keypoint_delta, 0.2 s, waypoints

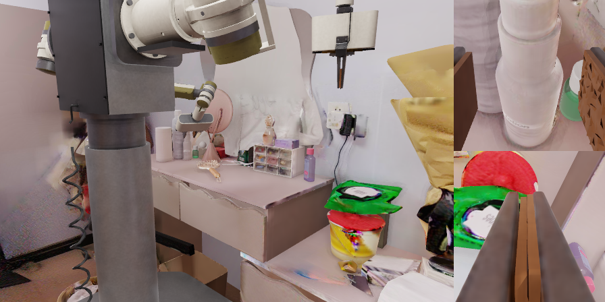R 298 -23 813, 4 100 8, -92 1 40, 0. L -178 194 1409, -30 53 80, 94 0 35, 40. Camera 322, 0 19 98, 100 0 0

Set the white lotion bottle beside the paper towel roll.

R500500500500499500500499500 L497515512489492503499492504
